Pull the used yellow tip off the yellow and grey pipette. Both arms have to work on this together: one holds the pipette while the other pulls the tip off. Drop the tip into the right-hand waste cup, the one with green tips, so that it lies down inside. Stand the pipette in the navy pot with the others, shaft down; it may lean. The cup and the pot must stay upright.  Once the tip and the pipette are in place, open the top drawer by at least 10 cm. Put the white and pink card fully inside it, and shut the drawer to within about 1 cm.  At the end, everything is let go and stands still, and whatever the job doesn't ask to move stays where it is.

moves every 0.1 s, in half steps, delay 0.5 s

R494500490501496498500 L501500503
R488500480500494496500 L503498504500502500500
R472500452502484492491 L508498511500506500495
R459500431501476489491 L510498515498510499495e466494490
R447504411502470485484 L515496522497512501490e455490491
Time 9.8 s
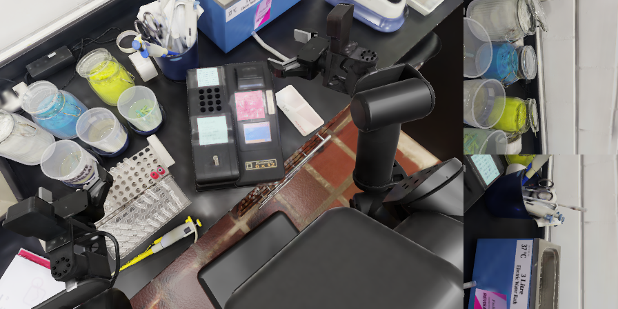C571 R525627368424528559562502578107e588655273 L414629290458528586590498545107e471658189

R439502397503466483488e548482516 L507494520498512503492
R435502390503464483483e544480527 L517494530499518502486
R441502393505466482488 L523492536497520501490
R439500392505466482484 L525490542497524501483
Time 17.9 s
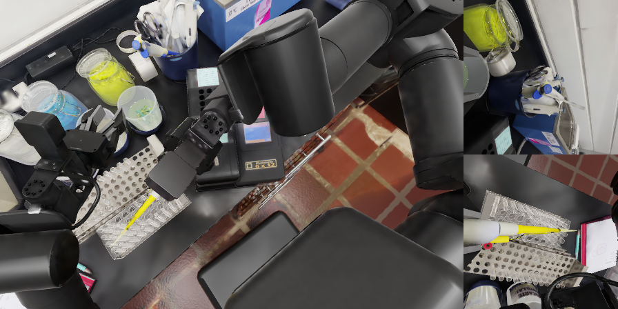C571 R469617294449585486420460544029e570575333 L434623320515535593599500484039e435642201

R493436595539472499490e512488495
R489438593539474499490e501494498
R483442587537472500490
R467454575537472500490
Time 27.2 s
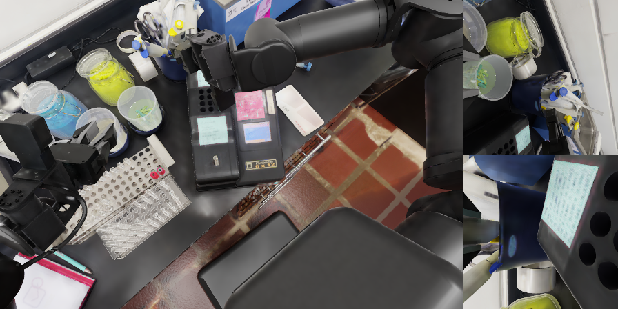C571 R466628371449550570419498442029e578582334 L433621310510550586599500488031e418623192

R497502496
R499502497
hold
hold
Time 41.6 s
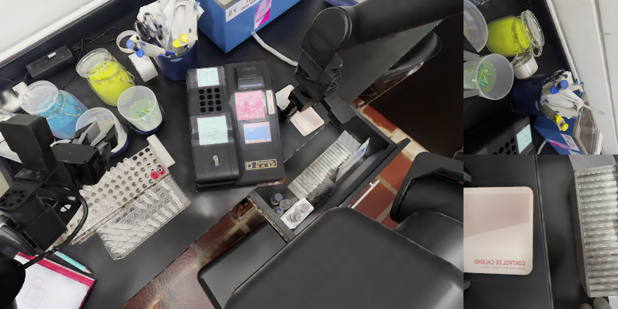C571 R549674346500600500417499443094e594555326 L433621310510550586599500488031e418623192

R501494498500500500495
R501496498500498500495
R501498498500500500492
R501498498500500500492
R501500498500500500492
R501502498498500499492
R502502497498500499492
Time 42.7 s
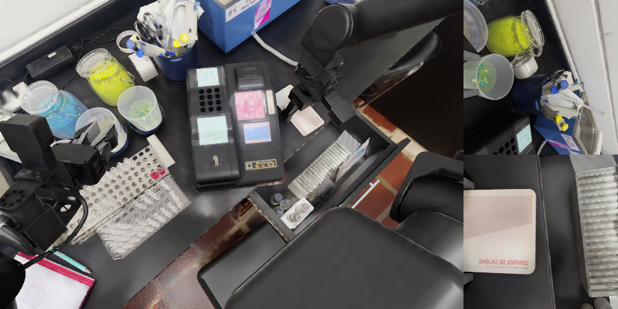C571 R549673346500600500418500443083e594554326 L433621310510550586599500488031e418623192

R505504496498500499495
R505504496498500499506
R505504496
R505504496
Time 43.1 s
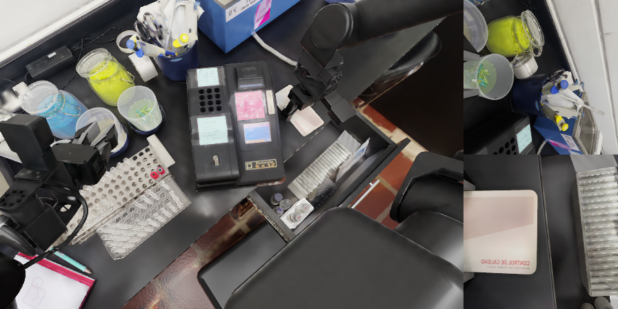C571 R549673347500600500418500443080e594554326 L433621310510550586599500488031e418623192

R505504496
R505504496
R505504496
R505504496
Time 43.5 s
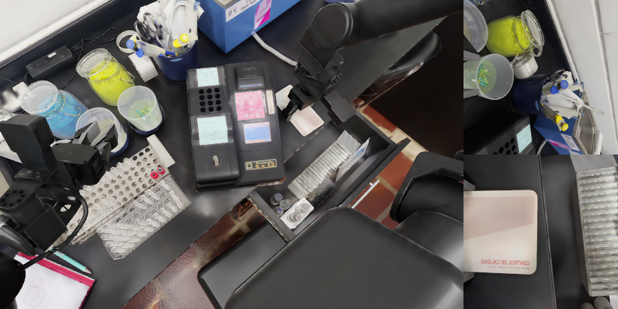C571 R549672347499600500418500443080e594554325 L433621310510550586599500488031e418623192

R505504496
R508498491
R512492484
R517484478500506500500
R518480476500510500500
R526486474500526500500
R533492470502542501500
R537496466499548502500
R535496467499548502500
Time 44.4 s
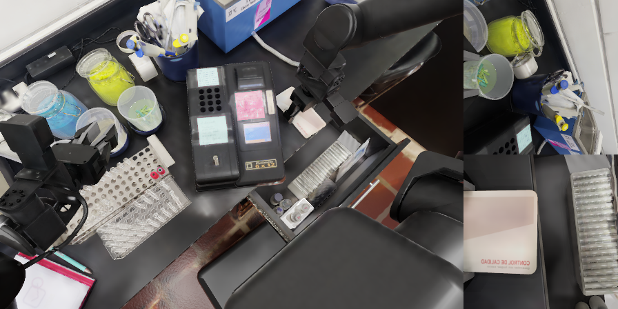C571 R552671343500600499416500445080e599553323 L433621310510550586599500488031e418623192

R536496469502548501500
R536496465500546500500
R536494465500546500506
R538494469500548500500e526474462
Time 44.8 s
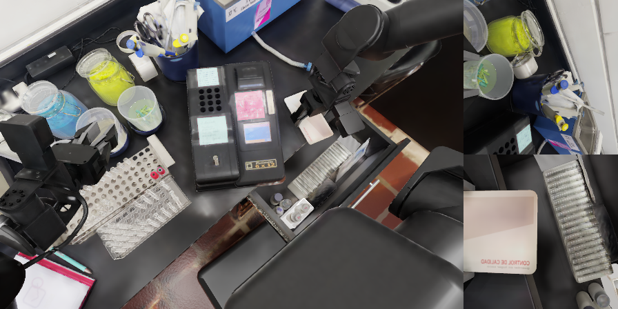C571 R558670337500600499405500469080e608553318 L433621310510550586599500488031e418623192

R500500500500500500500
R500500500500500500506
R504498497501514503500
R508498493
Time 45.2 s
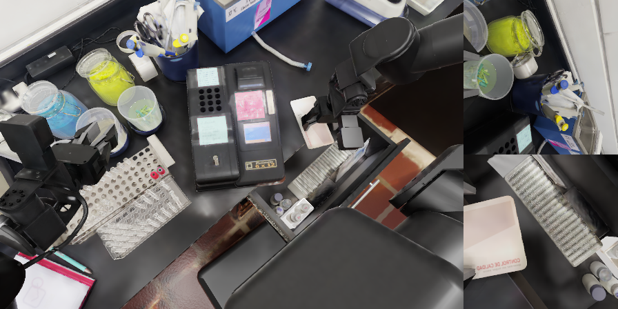C571 R565669331500600500400500504076e617552312 L433621310510550586599500488031e418623192

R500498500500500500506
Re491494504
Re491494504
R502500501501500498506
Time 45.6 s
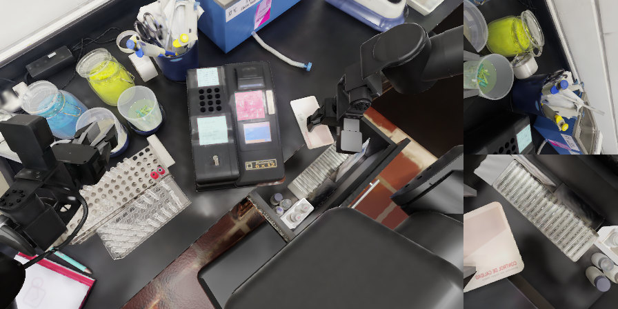C571 R567669329499600499401499513071e620550309 L433621310510550586599500488031e418623192

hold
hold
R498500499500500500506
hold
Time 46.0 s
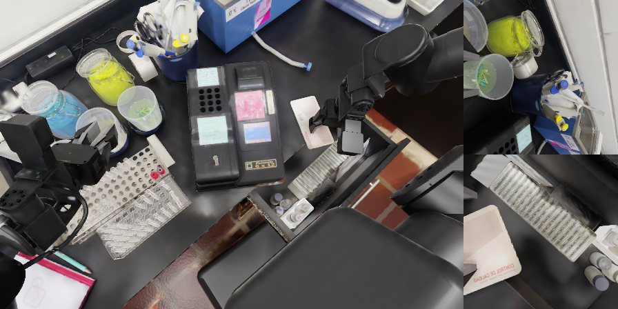C571 R567669329499600499401499513068e619549309 L433621310510550586599500488031e418623192

hold
hold
hold
hold
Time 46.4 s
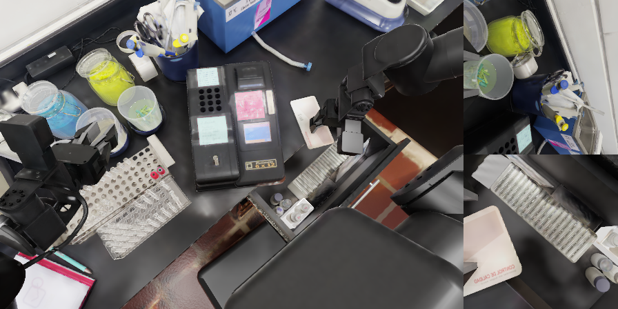C571 R567669329500600500401500514063e619549309 L433621310510550586599500488031e418623192

R497498505500496500530
R493498508500492500530
R487494518500482500520
R480492523500474500505
R473488535503466499500
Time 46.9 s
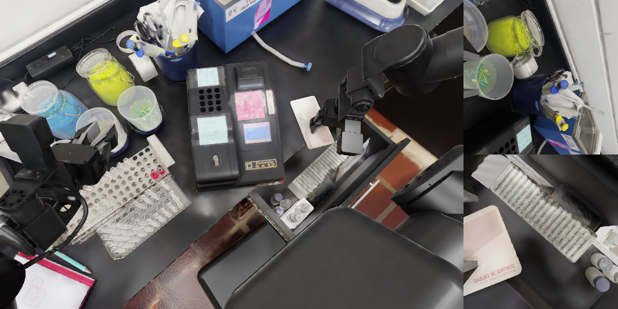C571 R567669329500600500401500514062e619549309 L433621310510550586599500488031e418623192

R467488539501460498500
R471498534500468500500
R477508528502476501500
R488524514500486500500
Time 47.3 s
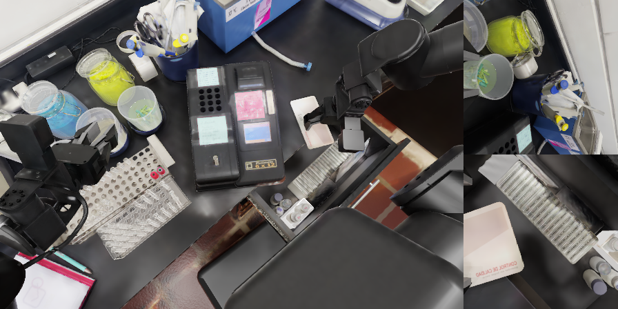C571 R564667333500600500400500497091e617551312 L433621310510550586599500488031e418623192

R495534504
R501530498
R500520500
R501510503
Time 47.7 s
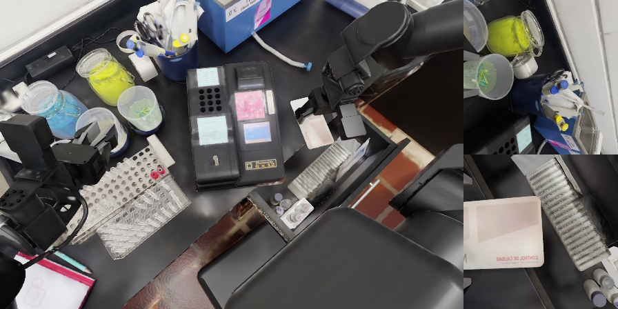C571 R559667339500600501403500477091e614555316 L433621310510550586599500488031e418623192

R502504501
hold
hold
R502504501
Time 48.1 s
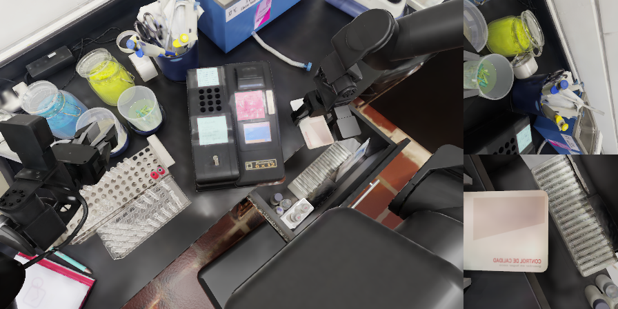C571 R558672339500600500403500474091e612558319 L433621310510550586599500488031e418623192

R501508503
R500510500
R500510500
R500510500
R503512499
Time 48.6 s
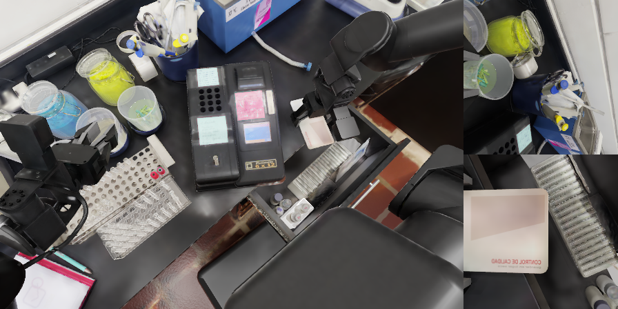C571 R558673339500600500403500474091e612559319 L433621310510550586599500488031e418623192

R500500500
R500500500
hold
hold
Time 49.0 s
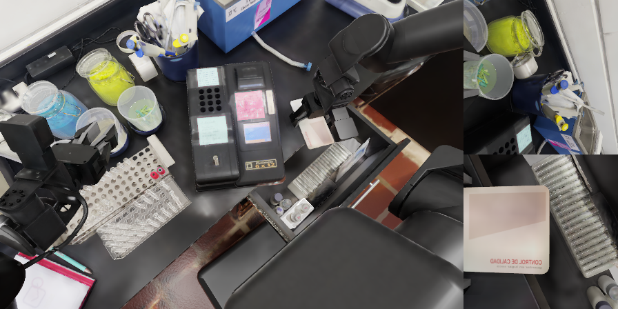C571 R557674339500600501403500474093e612559320 L433621310510550586599500488031e418623192

R503498499
R503494499
R503494499500500500495
R502498501500498500492
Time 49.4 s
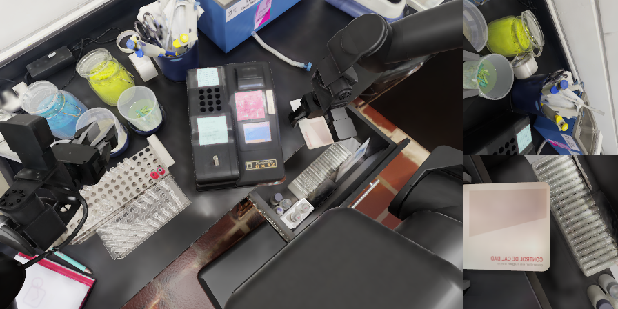C571 R557674339500600500403500474094e611559320 L433621310510550586599500488031e418623192

R500500500500498500492
R500500500500500500492
R503502499500500500492
R503502499500500500492
R504502497500500500492
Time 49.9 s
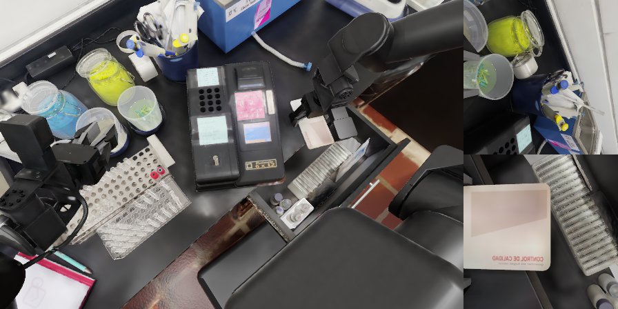C571 R557673339500600501403500474088e611559320 L433621310510550586599500488031e418623192

R504504497500500500495
R504504497500502500492
R504504497498502499495
R504504497498502499495
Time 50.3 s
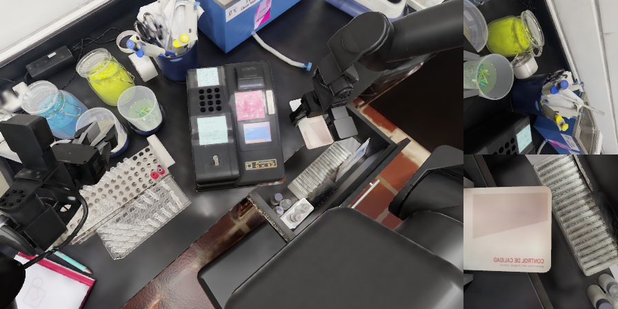C571 R557673340500600501404500474085e611559320 L433621310510550586599500488031e418623192

R504504497498500499506
R504504497
R504504497
R504504497
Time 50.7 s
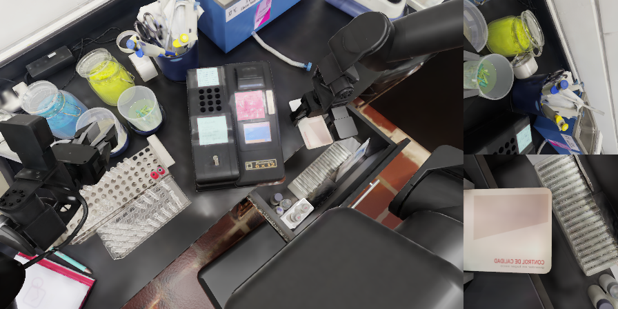C571 R557673340499600501403500474082e612559319 L433621310510550586599500488031e418623192

R504504497
R504504497
R504504497
R504504497
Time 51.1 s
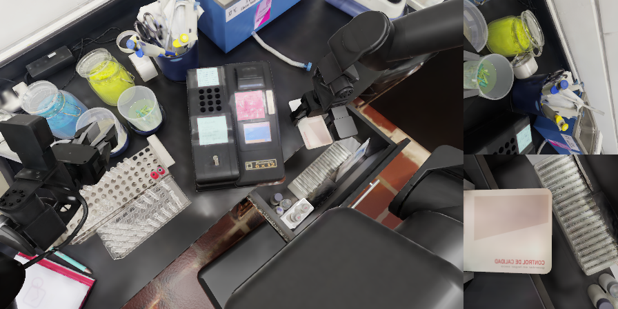C571 R557673340500600501403500474081e611558320 L433621310510550586599500488031e418623192

R504502497
R504502497
R504502497
R504502497
R504502497
R504502497
R504502497
R504502497
R504502497
R504502497
R504500497
R504498497
R504498497
R504500497
R502500497500500500506
hold
R502494492
R505488487
R509482480500506500500
R514480476500512500500
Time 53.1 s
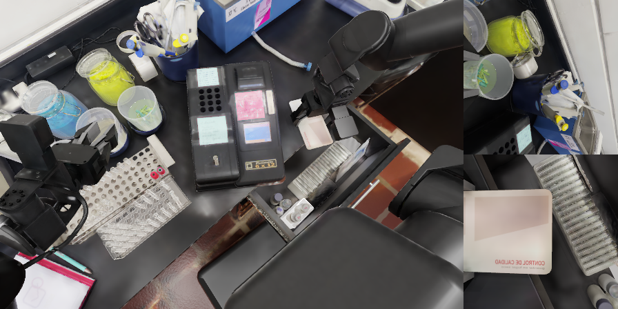C571 R557673340500600501403500474081e612558319 L433621310510550586599500488031e418623192

R525484475502528501500
R534490476502544501500
R541494472500548500500
R543494476500548500500
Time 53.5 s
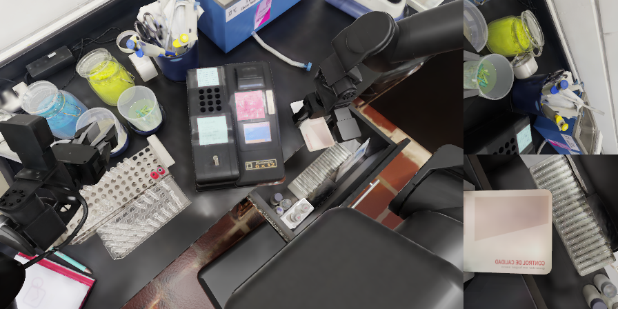C571 R558671337500600500403500476080e614557317 L433621310510550586599500488031e418623192

R543496476500548500500
R544496474500548500500
R545496473500548500500
R544496474501548498500
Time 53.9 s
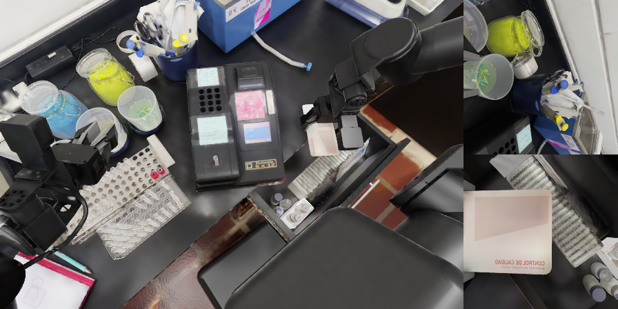C571 R565669331500600500400500503080e619552310 L433621310510550586599500488031e418623192

R542496473501548498500
R540498474500546500500
R524516474500536500500
R508532474501528498500
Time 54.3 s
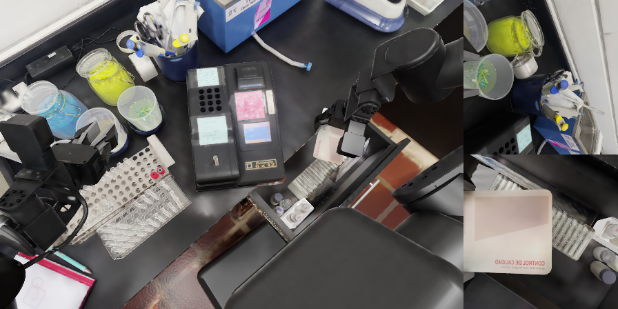C571 R574668326500600500408500539080e622546304 L433621310510550586599500488031e418623192

R485554469500518500500
R472568468499510502500
R466572467496506503500
R468570468497506501500
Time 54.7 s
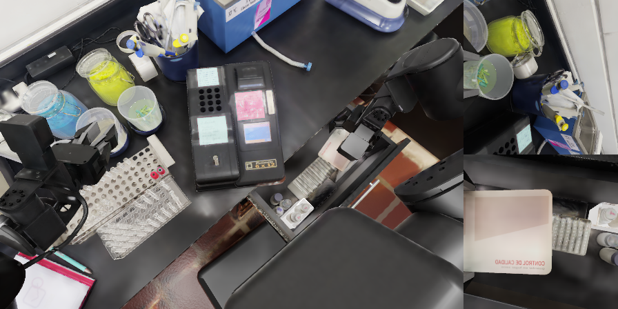C571 R582669321501600500426500567080e624545300 L433621310510550586599500488031e418623192

R475566475
R478560478
R486554485
R487548486
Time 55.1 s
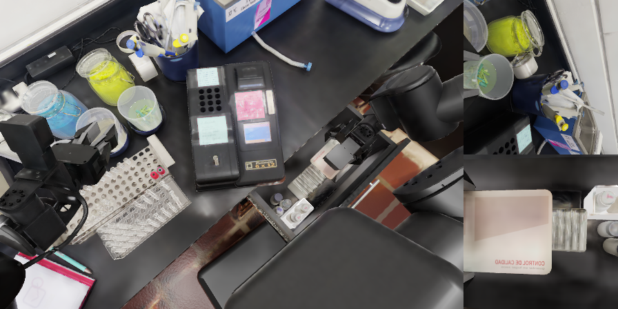C571 R577684315501600501433500574080e627561306 L433621310510550586599500488031e418623192

R492534491
R495520493
R498508499
hold
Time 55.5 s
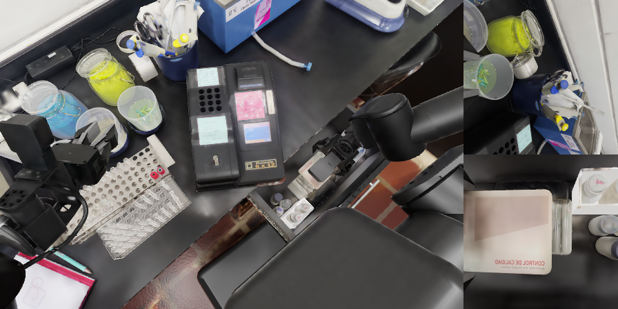C571 R573696311500600500434500575080e630579309 L433621310510550586599500488031e418623192

hold
hold
R499500502500502500514
R499500502500500500513
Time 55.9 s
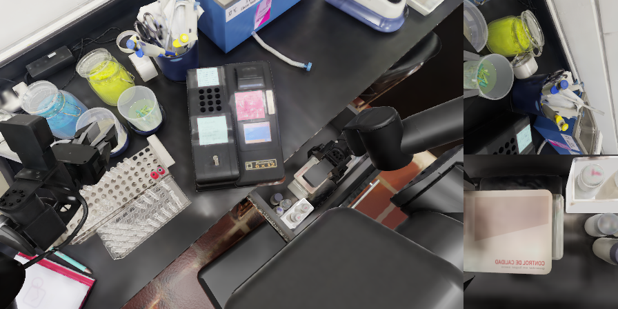C571 R572699310500600500434500575080e631586308 L433621310510550586599500488031e418623192

R499500502502500501509
hold
hold
hold
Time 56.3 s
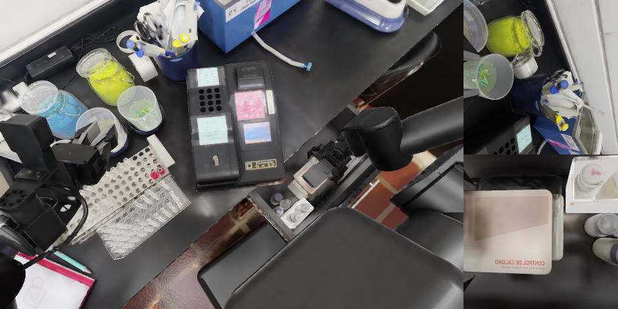C571 R572700310501600500434501575083e631586308 L433621310510550586599500488031e418623192

hold
R501490498
R500480500
R501454503501500503500
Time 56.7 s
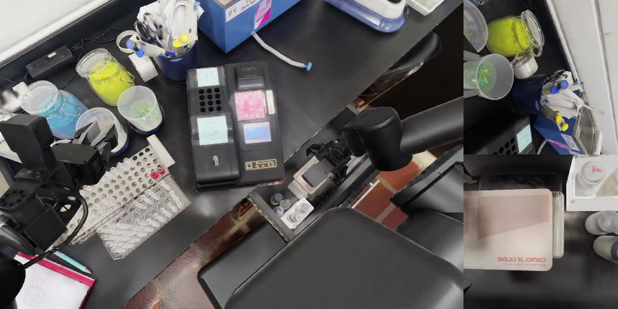C571 R572699310500600500434500575092e630584308 L433621310510550586599500488031e418623192

R500434504
R515424506501496519484
R527424501500494537484
R556424506501498539471
R564432501500498541479
R572448486503498539470
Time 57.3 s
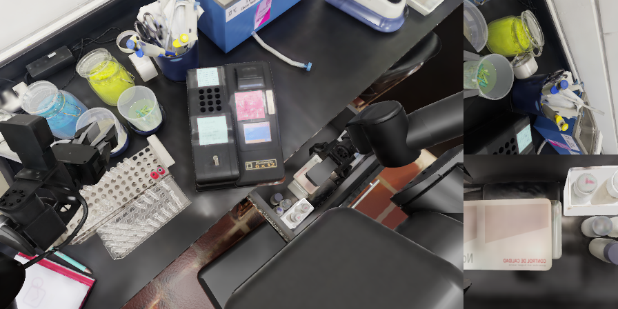C571 R573691310500600499435500576092e628572307 L433621310510550586599500488031e418623192

R578464471508500534479
R578482447515500531471
R582496436519500527480
R577502424518500529473
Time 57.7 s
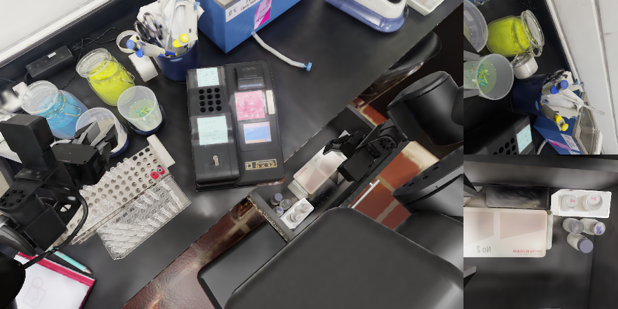C571 R578676308467594497434479572062e624546301 L433621310510550586599500488031e418623192

R577504424519500527481
R562522439516500520480
R544536451510500515488
R516558472505500507500
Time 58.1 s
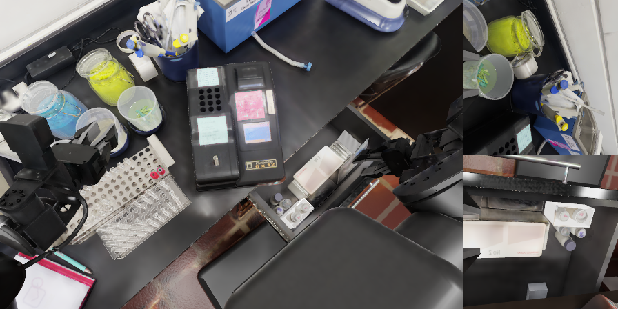C571 R593670299444583507441454566028e626542295 L433621310510550586599500488031e418623192

R501574487
R487568499
R484560505
R480538516
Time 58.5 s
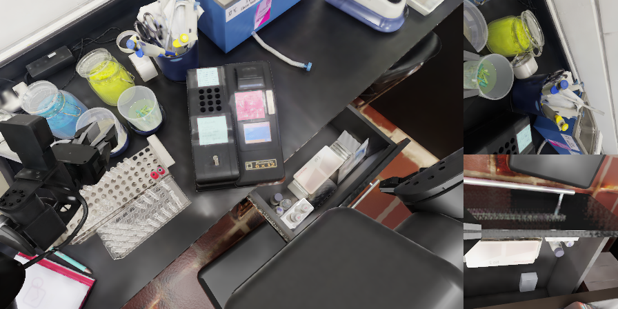C571 R605674287431570516450436559000e632553295 L433621310510550586599500488031e418623192

R475518525
R478506527
R478500522
R477498524
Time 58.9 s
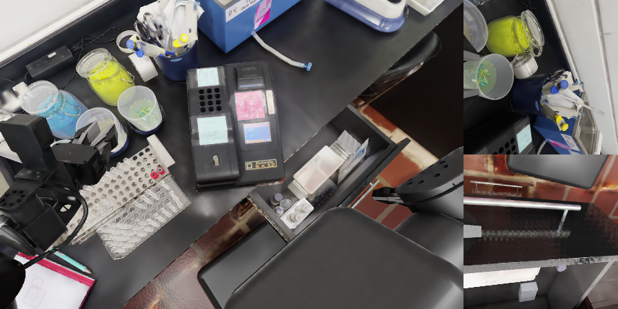C571 R603688286431570517450437559000e636565297 L433621310510550586599500488031e418623192

R475498527
R463498541
R456498549
R449496558504500505500
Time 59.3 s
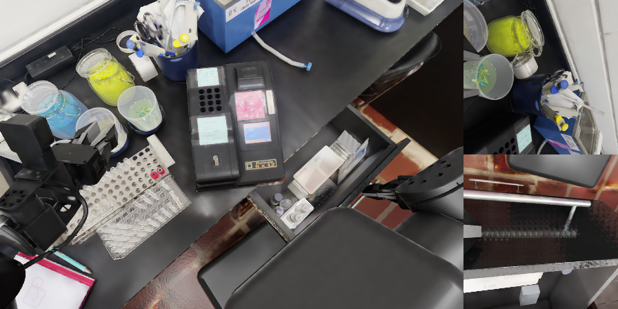C571 R600690290431571516449437559000e636568298 L433621310510550586599500488031e418623192

R444494563504500505500
R440494570
R436494574
R435494576
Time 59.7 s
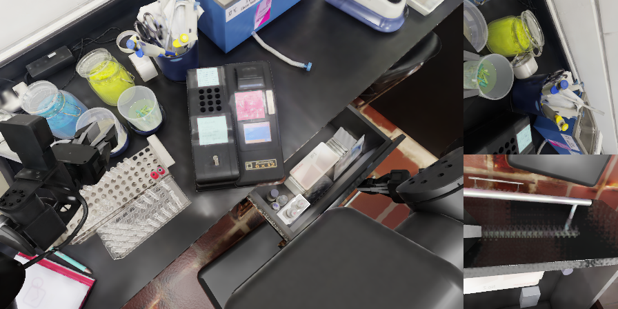C571 R595691295432571516449438559000e636567298 L433621310510550586599500488031e418623192

R435494576
R437494570
R441494568
R449494558
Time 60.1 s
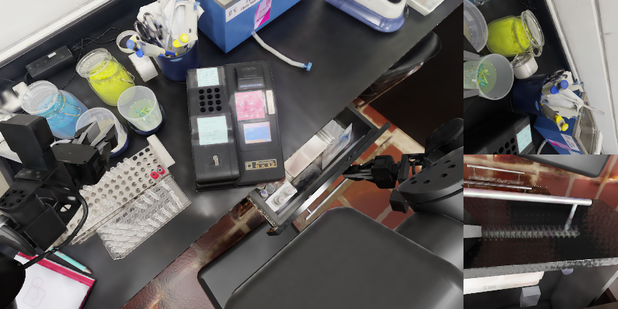C571 R583691308431571516449438560000e636568299 L433621310510550586599500488031e418623192

R455494551
R467494539
R473494531
R481496521
